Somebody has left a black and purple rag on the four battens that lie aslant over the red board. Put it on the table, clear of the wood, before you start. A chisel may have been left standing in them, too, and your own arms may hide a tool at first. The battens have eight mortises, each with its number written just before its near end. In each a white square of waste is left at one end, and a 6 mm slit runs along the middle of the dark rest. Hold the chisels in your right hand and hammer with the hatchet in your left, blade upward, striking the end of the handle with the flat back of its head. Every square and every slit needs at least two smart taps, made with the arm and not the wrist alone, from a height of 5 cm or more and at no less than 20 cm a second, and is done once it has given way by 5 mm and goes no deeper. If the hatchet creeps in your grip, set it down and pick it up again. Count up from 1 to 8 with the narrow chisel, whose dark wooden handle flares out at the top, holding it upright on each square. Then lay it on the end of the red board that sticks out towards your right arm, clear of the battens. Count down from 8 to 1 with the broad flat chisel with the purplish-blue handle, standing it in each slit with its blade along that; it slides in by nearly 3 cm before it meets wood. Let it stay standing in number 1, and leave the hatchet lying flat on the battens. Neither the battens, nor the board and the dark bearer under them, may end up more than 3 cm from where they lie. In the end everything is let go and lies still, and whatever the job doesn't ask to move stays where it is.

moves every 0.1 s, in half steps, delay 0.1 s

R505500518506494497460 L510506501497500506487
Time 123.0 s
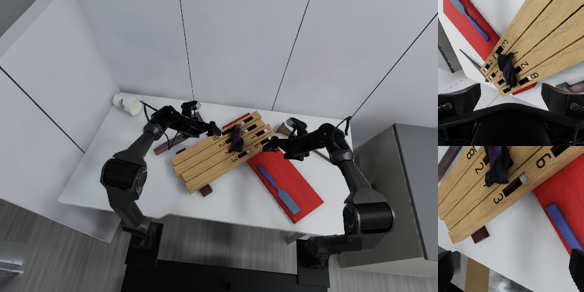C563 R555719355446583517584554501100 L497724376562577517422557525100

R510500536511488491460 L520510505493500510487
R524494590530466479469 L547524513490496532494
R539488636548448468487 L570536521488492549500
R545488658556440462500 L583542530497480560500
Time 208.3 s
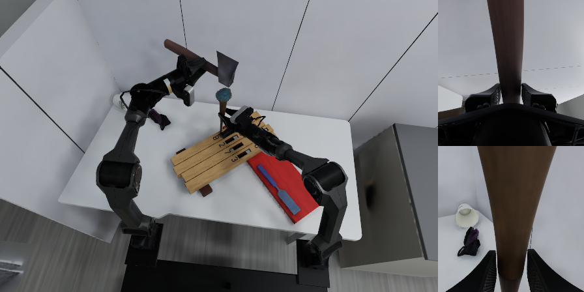C563 R507715397430516569570496571026 L493663405580499559504400492034

L500518506
L499516507
L500514506
L500514506
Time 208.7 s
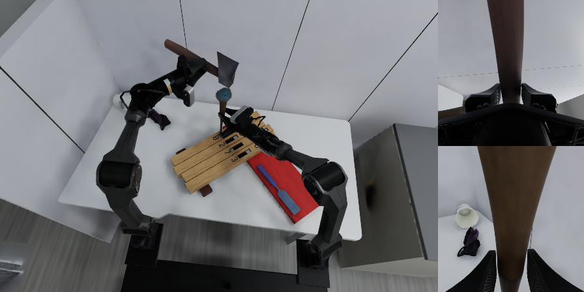C563 R507715397430516570570496571026 L493664405581500559505400493034

L499512504
L499508504
L500504503
hold
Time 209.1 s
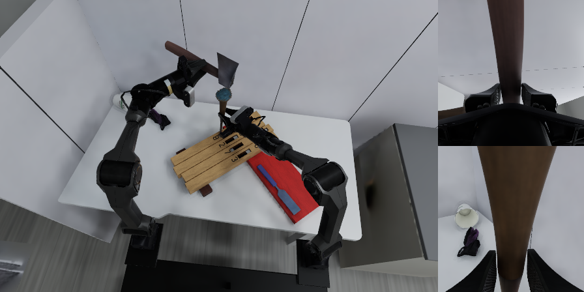C563 R507715397430516570570496571026 L494666406581501559505400495034

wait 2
R501492499 L499480499506498500490
R503482497503500500490 L499462499511498499490
R505458488506500503490 L498412496527498497490
R509434481510498504490 L500364494539500495490
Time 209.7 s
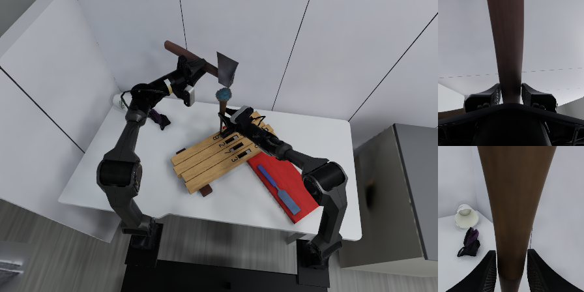C563 R507714397430516570570496571026 L493664407580500560505400493034

R522432476521500489490 L500368492539500495490
R533446473527502470490 L499392489531500496490
R554488474531506436490 L501442493517500496490
R570520474531508412490 L500476497508500500490
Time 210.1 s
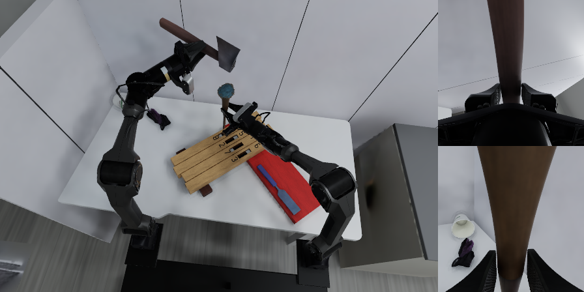C563 R510703394431512571569482570026 L493646406580487559503403475034

R595556470518508397490 L500492500
R613578465502508391490 L501494501
R631602452472510404490 L500492500
R643616441449516413490 L501492499
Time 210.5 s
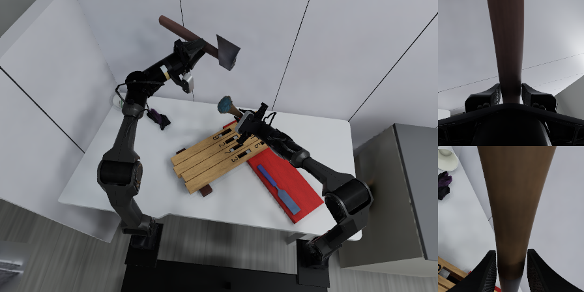C563 R524709389446539575549442565026 L493645406580486559503404474034

R644624420428526437490 L501492499
R646622409414538454490 L501494499
R644612399412554471490 L501496499
R641604393413566480490
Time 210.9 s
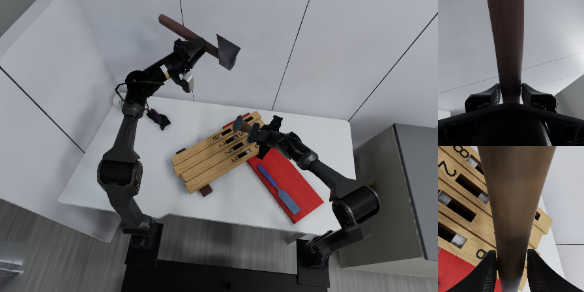C563 R546728377477579557538453580026 L493644406580486559503404472034

R637596392417574490490
R634596389422578494490
R610594406439562496490
R588592421452544497490
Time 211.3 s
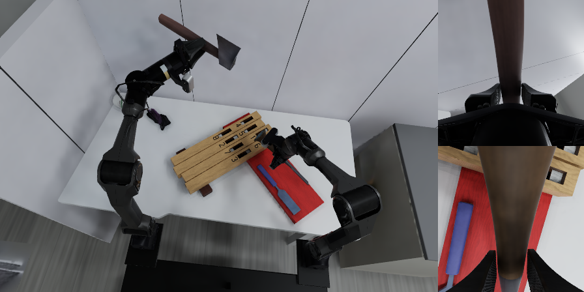C563 R567741362497597525567483573026 L493644406580486559503404472034

R554588447462524495490
R531586463466514493490
R519582474467506492490
R515576478470504491490
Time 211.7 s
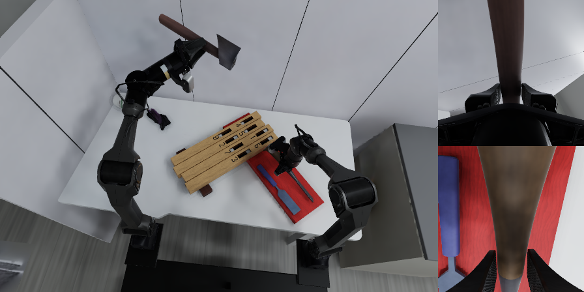C563 R574754355501600506576495565026 L493644406580485559503404472034

R513552485478504494490
R513534485486504495490
R513518485490504496490
R513512485490504496490
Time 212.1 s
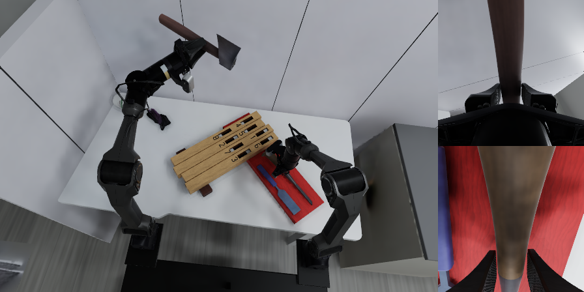C563 R574762355503600498576499565026 L493644406580485559503404472034

R513510485491504498490
R515510484491504498490
R513510482491504498490
R513510482491504498490
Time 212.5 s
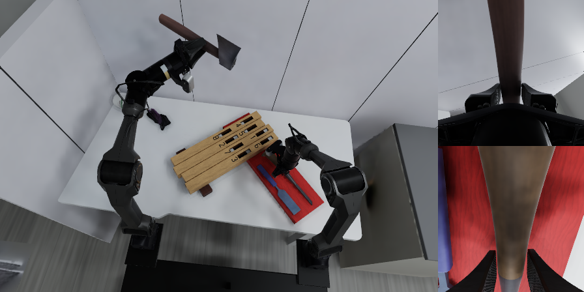C563 R575762355503600498576499565026 L493644406580485559503404472034

R512508484493502496490
R508506485493502496490
R506506487494502497490
R505504488
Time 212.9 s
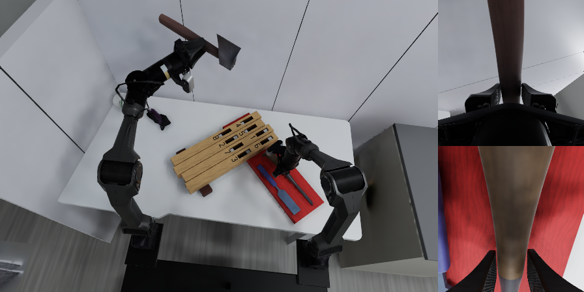C563 R575763354503600497577499564026 L493644406580485559503404472034

R504502493
hold
hold
hold
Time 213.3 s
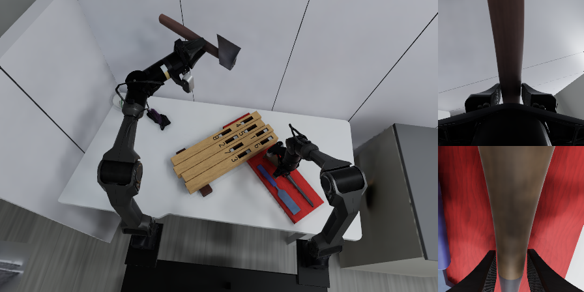C563 R576763353504600495577500563026 L493644406580485559503404472034

R500498500500498500523
R500498500500498500523
R500500500500498500519
hold
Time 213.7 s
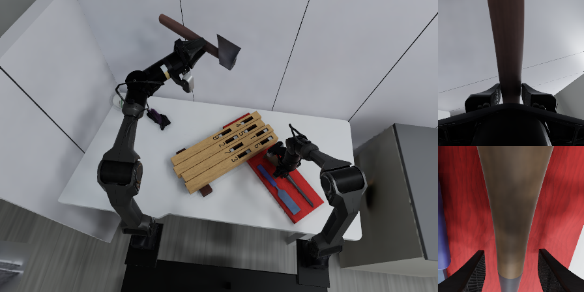C563 R576763353504600495577500563046 L493644406580485559503404472034

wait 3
R500496500
R499492501503500500500
R497452500516500504500
R494414500527500506500
R456410474510504501500
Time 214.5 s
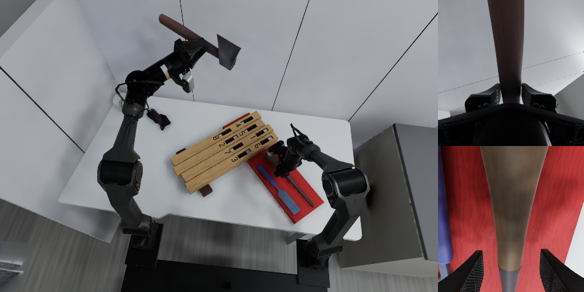C563 R576759353503600499577498563048 L493644406580485559503404472034

R420428446487508496500
R415462439474510493500
R430482447476512491500
R459498468484508494500
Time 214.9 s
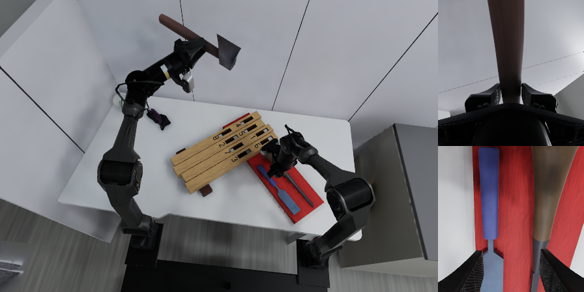C563 R566747347505600496579498562048 L493644406580485559503404472034

R478504483490506496500
R490504493
R491504498
R491504498
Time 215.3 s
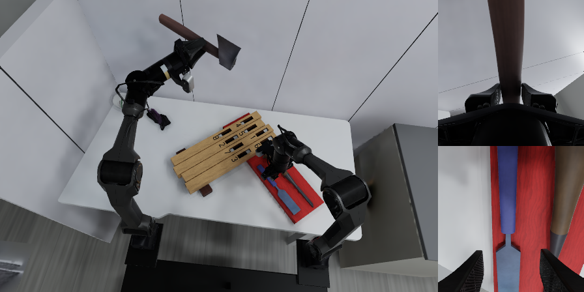C563 R563747344508599491581499559048 L493644406580485559503404472034

R493504499
R493502499
R496500499
R497500500
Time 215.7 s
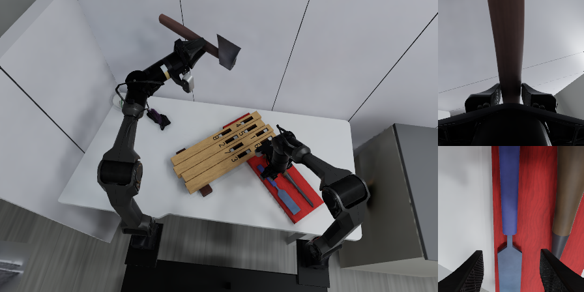C563 R562747344508599490581499559048 L493644406580485559503404472034

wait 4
R500508500
R500518500
R500546500
R500572500
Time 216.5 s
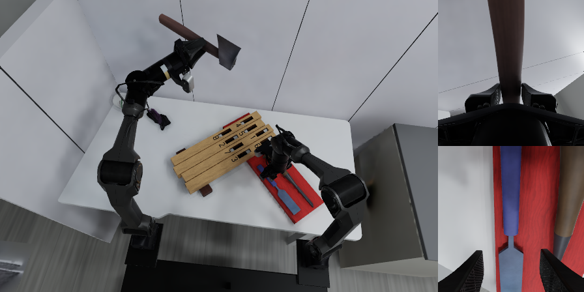C563 R562749344508599489581500559048 L493644406580485559503404472034

R500586500501502501500
R499586501
R500564503
R502542504
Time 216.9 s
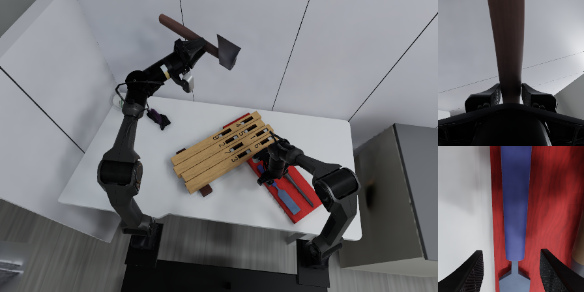C563 R561761343508599488581501558048 L493644406580485559503404472034

R503522503
R504510501
R504506501
R504506501
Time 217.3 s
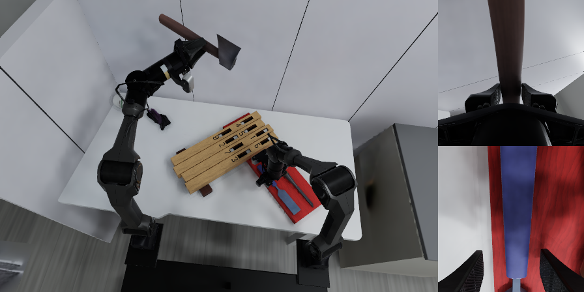C563 R561765343507599489581501558048 L493644406580485559503404472034

R504506501
R504506501
R506504500
R504502501
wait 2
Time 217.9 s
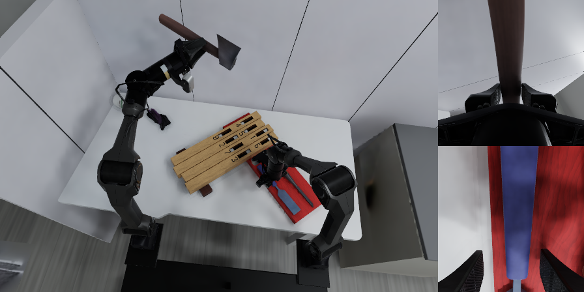C563 R561765343507599489581501558048 L493644406580485559503404472034

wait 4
R500500500500500500460
R500500500500500500460
R500500500499500501467
R499500499499500501481
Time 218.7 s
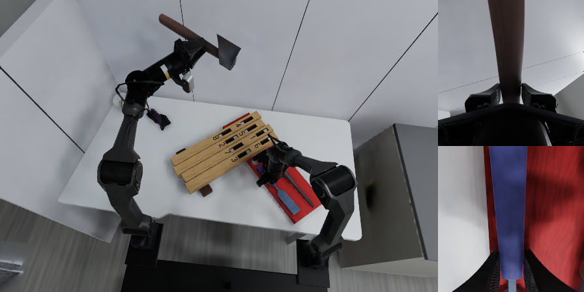C563 R561765343507599489581500558020 L493644406580485559503404472034

R499500499500500500481
R499500499500500500481
R497478500507500504490
R497454500513500506490
R490416508525506514490
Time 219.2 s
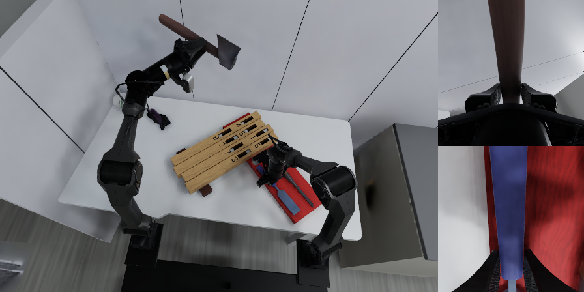C563 R562764343506599491581500558020 L493644406580485559503404472034

R481386518534514523490
R454372545540538536490
R429370565540558548490
R408368589545570563490
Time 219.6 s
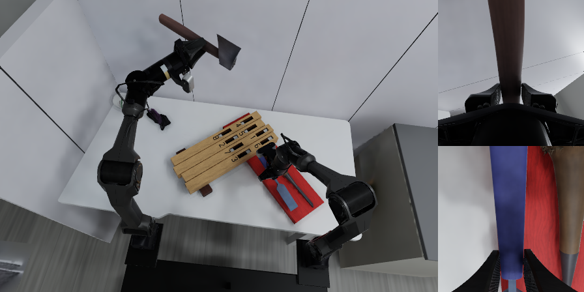C563 R558749347494599508587501549020 L493644406580485559503404472034

R396362605551572574490
R395356615559562581490
R395352618566552582490
R401346618576536577490
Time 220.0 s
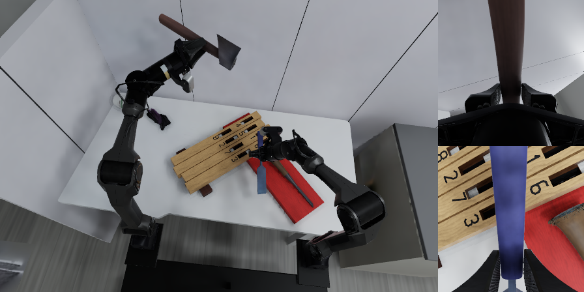C563 R544732363469586540595527516020 L493644406580485559503404472034

R409342612583524573490
R422348600592508554490
R429356590601498535490
R435384574606488505490
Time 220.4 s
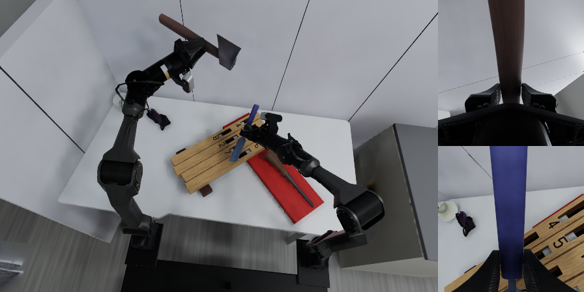C563 R530712381453546575584550522020 L493644406580485559503404472034

R439404561610484481490
R445430542602484463490
R448448531591486456490
R460458517564490469490
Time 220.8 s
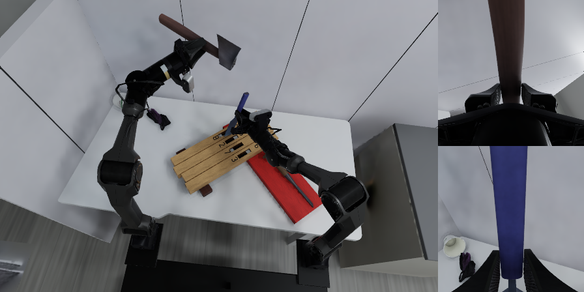C563 R522706392448511585585521549020 L493644406580485559503404472034

R469460510542494484490
R479466505524496495490
R482472505516496501490
R485476505511496502490 L503506500499500499490
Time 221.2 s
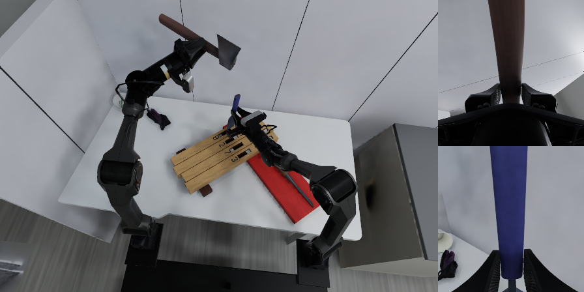C563 R519708394446505584584501554020 L493644406580485559503404472034

R486478506510498504490 L508514500498500496490
R486478506510498504490 L516548504491496492490
R488480508510498504490 L519578506487490488490
R488480508510498504490 L517600508483484489490
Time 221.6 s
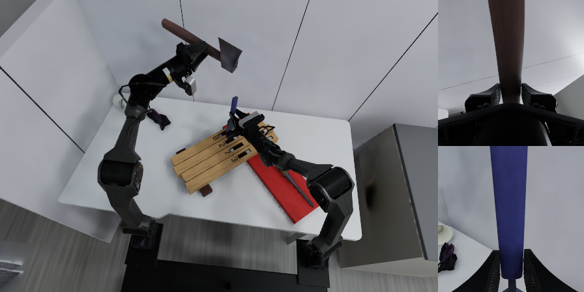C563 R518713395446508584584500555020 L495649406579485559500403475034

R488478508510500504490 L512610508481482494490
R488474508509500505490 L506604500483484498490
R489472509512500505490 L505590488486488501490
R488466508510498507490 L509548481496496502490
